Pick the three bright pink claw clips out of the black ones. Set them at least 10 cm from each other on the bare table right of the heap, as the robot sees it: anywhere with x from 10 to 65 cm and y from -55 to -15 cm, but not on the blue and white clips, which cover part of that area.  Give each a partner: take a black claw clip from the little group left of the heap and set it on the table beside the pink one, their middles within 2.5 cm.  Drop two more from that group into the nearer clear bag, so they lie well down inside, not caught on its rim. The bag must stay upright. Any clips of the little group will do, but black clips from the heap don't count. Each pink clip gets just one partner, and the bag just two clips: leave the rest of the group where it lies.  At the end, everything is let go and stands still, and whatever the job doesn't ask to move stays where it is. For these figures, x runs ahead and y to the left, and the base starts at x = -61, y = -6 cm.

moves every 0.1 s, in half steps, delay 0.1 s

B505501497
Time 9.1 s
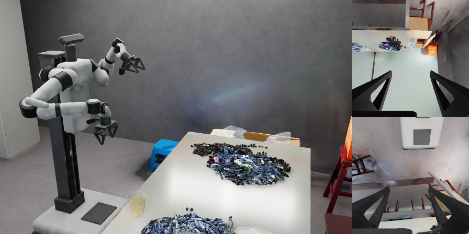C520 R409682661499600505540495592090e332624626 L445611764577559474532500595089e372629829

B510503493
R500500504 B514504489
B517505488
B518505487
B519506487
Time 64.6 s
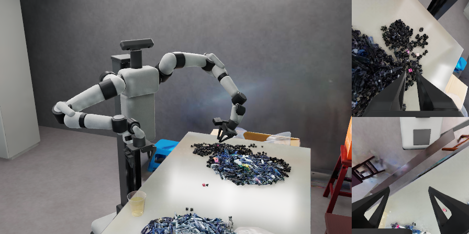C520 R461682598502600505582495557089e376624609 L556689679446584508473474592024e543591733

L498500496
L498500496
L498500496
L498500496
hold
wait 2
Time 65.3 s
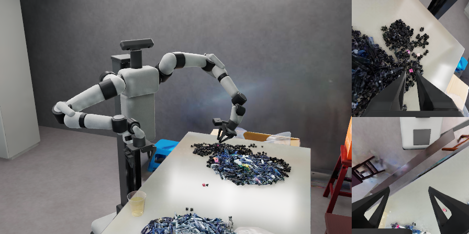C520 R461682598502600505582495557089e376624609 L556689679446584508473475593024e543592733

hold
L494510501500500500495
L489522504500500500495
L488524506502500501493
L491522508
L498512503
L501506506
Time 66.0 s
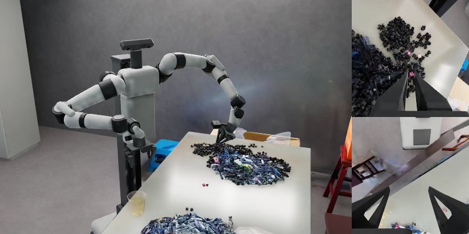C520 R461682598502600505582495557089e376624609 L555693679446584508473474593015e543594732

L500500503
hold
L499504504
L498508506
L498510506
L498512506
L498510503
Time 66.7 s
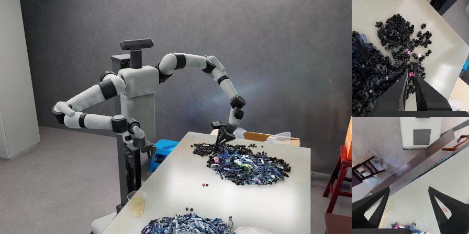C520 R461682598502600505582495557089e376624609 L555694680446584508473475593015e543594732

L499512504
L499510504
L496510505
L496510505
L496510505
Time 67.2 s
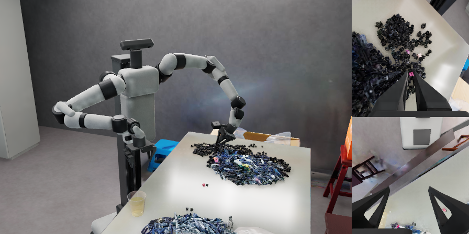C520 R461682598502600505582495557089e376624609 L555694680446584507474475593014e543594732

L498510503
L496510505
L498510503
L498510503
L496508505502500501495
L496506505502500501495
L498504503502498501495
L500498500500498500495
L502498501500498500495
hold
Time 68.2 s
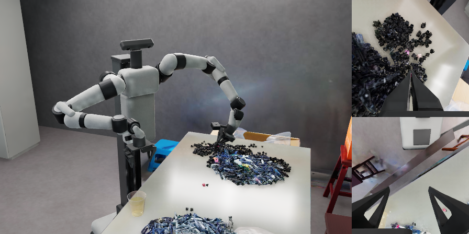C520 R461682598502600505582495557089e376624609 L554695680446584507474475593000e544595732

hold
hold
L500492500
L500486500
L499476502
L501464498
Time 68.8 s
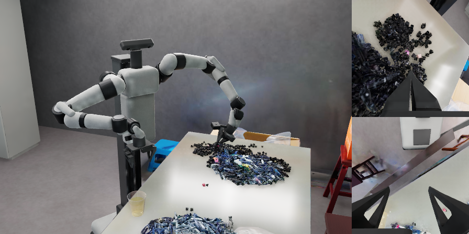C520 R461682598502600505582495557089e376624609 L554694680446584507473475593000e543594733

L502460497
L501462498
L498472493
L495478486
L496486489
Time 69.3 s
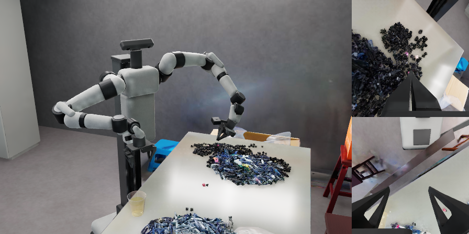C520 R461682598502600505582495557089e376624609 L554688679446584507473475593000e542590734

L495490494
L497494498
L496496499
L497496500
L498496499
L498496499
hold
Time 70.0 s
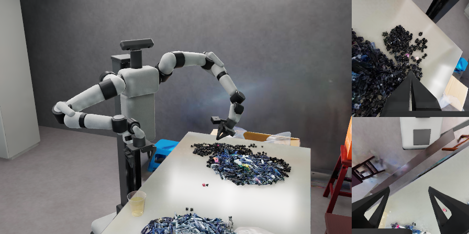C520 R461682598502600505582495557089e376624609 L554686678446584507473475593000e542590734

hold
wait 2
L502500501499516502523
L500502503496532502523
L504506501492548504518
L500510503492556507500
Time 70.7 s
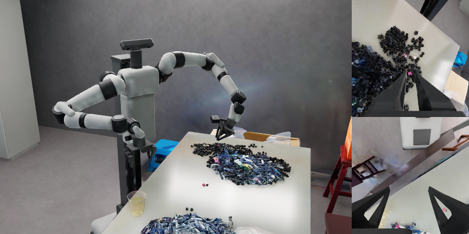C520 R461682598502600505582495557089e376624609 L554686679447583515492477597023e543593732

L500516507491566508500
L500516507491574508500
L501518506491574508500
L500518503490574510500
L502516504491568508500e506520435
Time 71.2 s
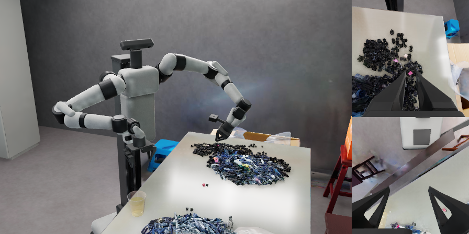C520 R461682598502600505582495557089e376624609 L554689682458582540551485584023e547602722

L503512502492564507500
L506502492491552506500
L505500486491540506500
L504504501499522502500
L502506504500508500500
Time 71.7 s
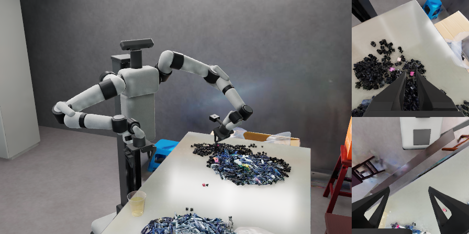C520 R461682598502600505582495557089e376624609 L554691682472582550581492559023e547604712

L502502501
L502502501e499492492
Le499492492
hold
L498498496
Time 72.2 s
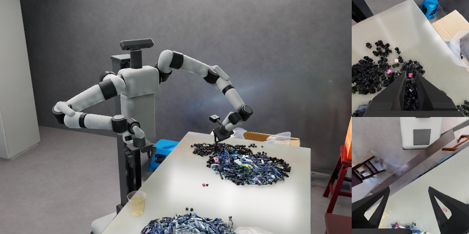C520 R461682598502600505582495557089e376624609 L554691683473582551581491558023e547604711

hold
hold
L502508501492514491495
L503516500484528481495
L494518505487518488494
L492520517498504496500
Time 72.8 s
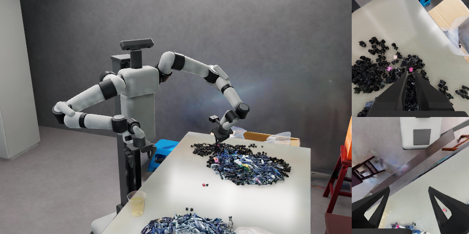C520 R461682598502600505582495557089e376624609 L556692681489588546588488546017e547605716

L493514512e499494502
L494506501e499488494
L498500496
L498500496
hold
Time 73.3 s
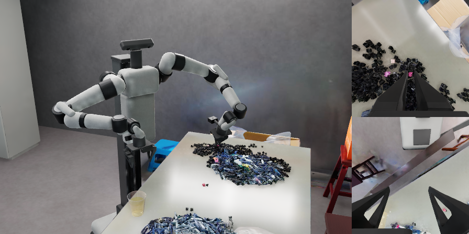C520 R461682598502600505582495557089e376624609 L555694683489588547588487546016e547604718

hold
hold
L497504500
L497508500
L500510500
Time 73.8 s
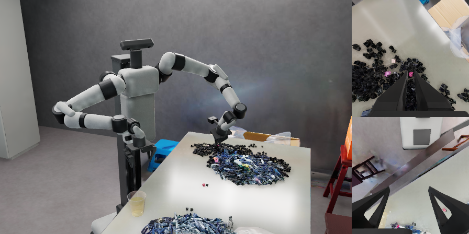C520 R461682598502600505582495557089e376624609 L555694683488588546587487547016e547604718

L499512502
L498510499
L497508498e500496493
L498508499e500494493
L498506499
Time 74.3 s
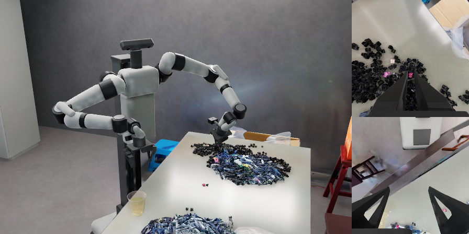C520 R461682598502600505582495557089e376624609 L555695684488588546587487547016e547605718

L498506499
L498506499
L498506499
L498506499
L498506499
L498506499
L498506499491502496500
L498508499480504493500
L495508504480502493500
L494506505482500494500
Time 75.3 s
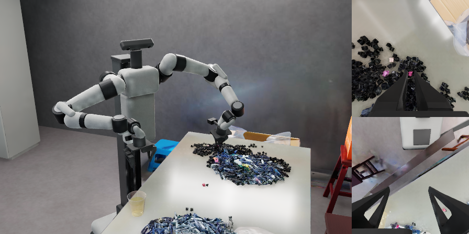C520 R461682598502600505582495557089e376624609 L556696683493593537588488547016e547604723

L495504506491500498500
L496504509
L498502506
L499502504
L499502504
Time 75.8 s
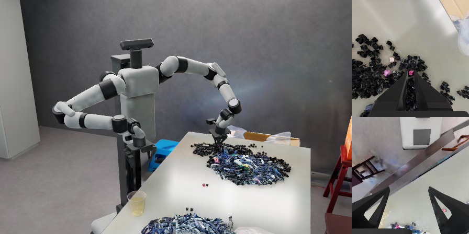C520 R461682598502600505582495557089e376624609 L555696683495594533587489547016e546604728

L499502504
L499502504
L499502504
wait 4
L500494500
L500490500
L496488502
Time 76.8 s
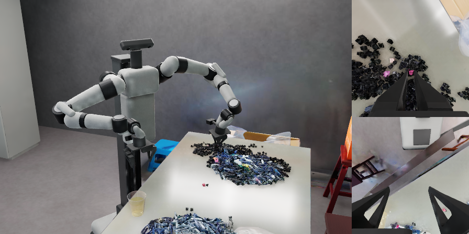C520 R461682598502600505582495557089e376624609 L555696683493594533587490548016e546604728

L496488505
L495492506
L496496505
L498502503
L498506499
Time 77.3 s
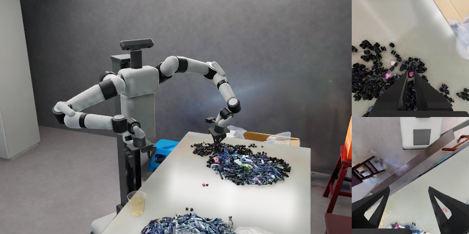C520 R461682598502600505582495557089e376624609 L554695685494594533588490547016e546603729

L501508498
L501510498
L502508501
L502506501
L502506501
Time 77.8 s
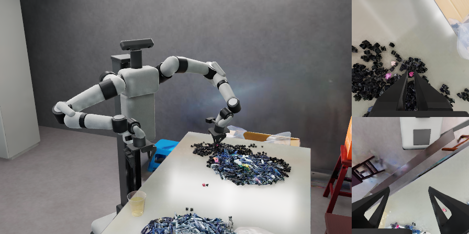C520 R461682598502600505582495557089e376624609 L554695684493594533588490547016e546602730

L502506501
L502506501
L502506501
L502506501
L502506501
L502498501
L502490501
L500490500492502491500
L500492497482502487500
L504490495473502482500
L510490497470502480500
L508494496470504480500
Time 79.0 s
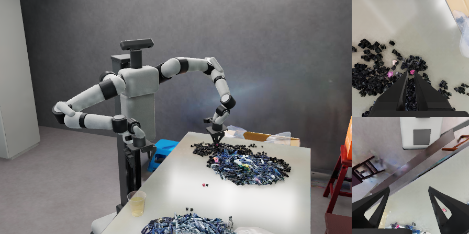C520 R461682598502600505582495557089e376624609 L553694683504598517588488546016e543595736

L510500497473502480500
L503502500478502483500
L499500502481502488500
L504500498489502492500
L504502498
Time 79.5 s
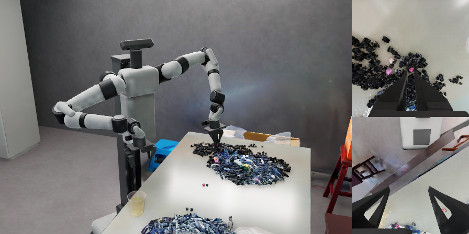C520 R461682598502600505582495557089e376624609 L555694683517598500587485547016e539585741

L501502496
L500500493
L500498493
L500498493
L500498493
L500498493
L499498494
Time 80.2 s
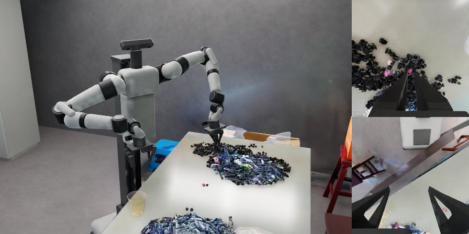C520 R461682598502600505582495557089e376624609 L555695683518598499587485547016e539584741

L501498496
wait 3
L501502498
L500506497
L498508499
L499508502
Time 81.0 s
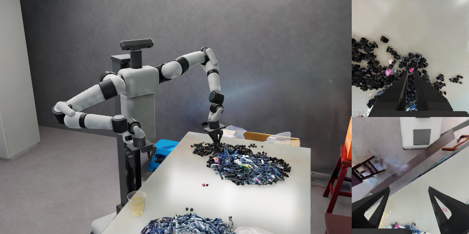C520 R461682598502600505582495557089e376624609 L555695682518598498587485546016e539585741

L500508503
L498508503
L499506504
L501504506
L502504507
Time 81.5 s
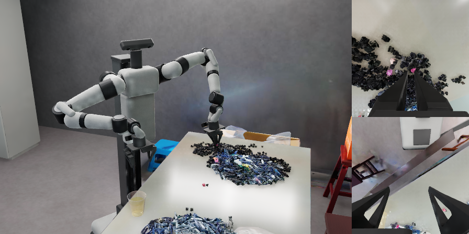C520 R461682598502600505582495557089e376624609 L554696682517598498588486546016e539586741

L502504507
L501504506
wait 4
L503500502
L502500504
L502500504
L500502500
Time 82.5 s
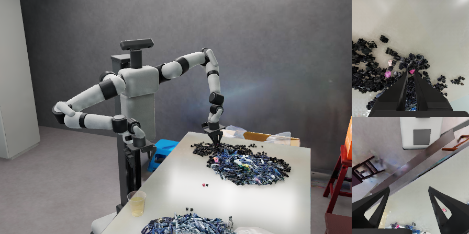C520 R461682598502600505582495557089e376624609 L555697683518598498587485546016e539586741

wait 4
L502500501500500500495
L502498501500500500495
L502498501500500500495
L502500501500500500495
L500500500499500502495
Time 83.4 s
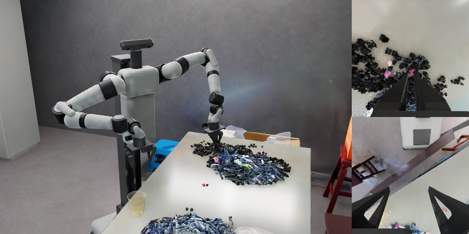C520 R461682598502600505582495557089e376624609 L555697683518598498587485546010e539586741

L498500499499500502495
L498500499500500500495
L498500499500500500495
L498500499500500500507
hold
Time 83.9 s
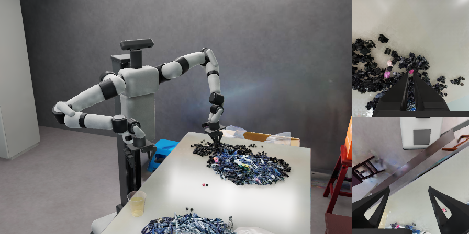C520 R461682598502600505582495557089e376624609 L555697683518598498587485546010e539586741

hold
hold
L500496500
L500492500
L500484500
L502480501
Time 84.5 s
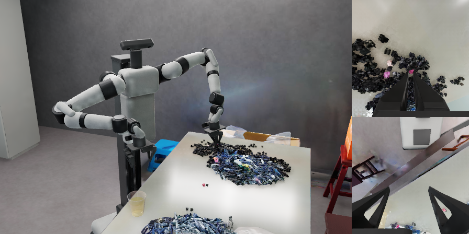C520 R461682598502600505582495557089e376624609 L555696683518598498587485547010e539585741

L501474498
L501472498
L498480499
L498490499
L496496499
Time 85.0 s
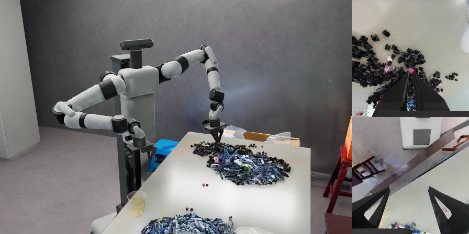C520 R461682598502600505582495557089e376624609 L556692683519598498587484547010e538582742

L496496499
L496496499
L497496498
L498498499
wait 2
L500486500499496502500
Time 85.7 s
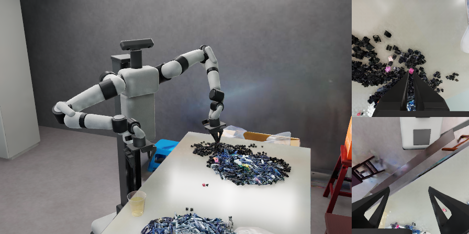C520 R461682598502600505582495557089e376624609 L555692683518598498587485547010e537581742

L500472497500492503500
L497446488500488503500
L495428474499486502500
L486430432497484500500
L476444399498482499500
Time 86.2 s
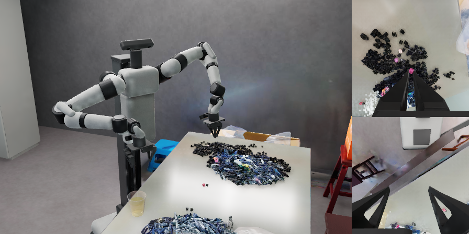C520 R461682598502600505582495557089e376624609 L552680678514599500581488557010e537581740

L458474370496482502500
L454494365496482505500
L456500362496480505500
L453498359496480505500e533584412
L454496365495480504500e523570407
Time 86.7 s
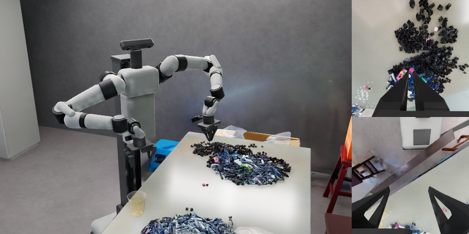C520 R461682598502600505582495557089e376624609 L540677647509600501571493570010e545598728

L455494373496482502500
L458496383498482503500
L462502394499482504500
L467518410499482504500e493530420
L471530423498484503500e490520427
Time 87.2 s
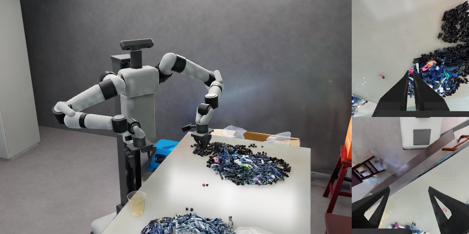C520 R461682598502600505582495557089e376624609 L530678620505600501559496580010e547613708

L481546446498486503500
L490554460498484503505
L492562484499484504500
L494560495502486504500e492516487
L499548502500486503500e494504491
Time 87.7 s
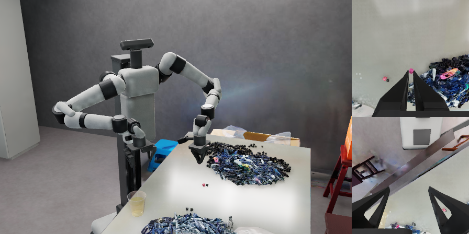C520 R461682598502600505582495557089e376624609 L527691612502600500550499587010e545619699

L505534496499486502500
L508518493497488500500
L504518498499490502500
L504512501502492501518
L506506499500494500518
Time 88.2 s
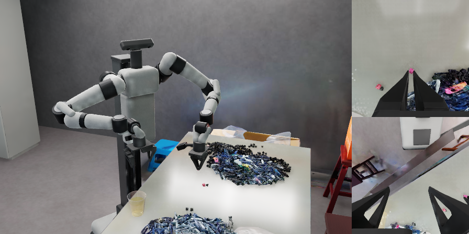C520 R461682598502600505582495557089e376624609 L527696612501600500544500590015e545620698

L506502499500496500513
L506502499
L506502499
L504502498
L504502501
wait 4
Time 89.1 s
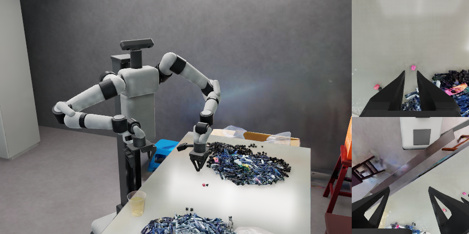C520 R461682598502600505582495557089e376624609 L527696612500600500542500591027e545620699

hold
L500486500500496500500
L500472500500490500500
L500440503500486500500
L508416506501486498500
L540408533500484497500
L566416562500480497500e515408569
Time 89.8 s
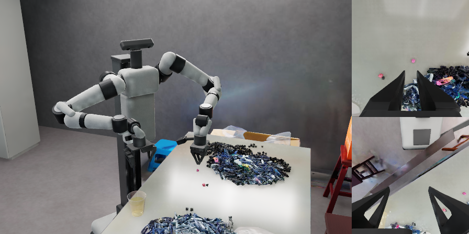C520 R461682598502600505582495557089e376624609 L528682613499600498532502595027e546613704

L593454595502476497500e508410589
L606482602502478497500
L600502610503480500500
L594502608503480500500
L596498605501478498500
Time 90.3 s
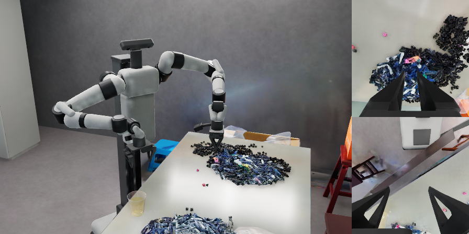C520 R460682598502600505582495557089e376624609 L553677637501600500512500599027e546596722

L595498604500480500500
L600500607502478501500
L598500609502478501500
L596500605500478500500
L595500604500478500500
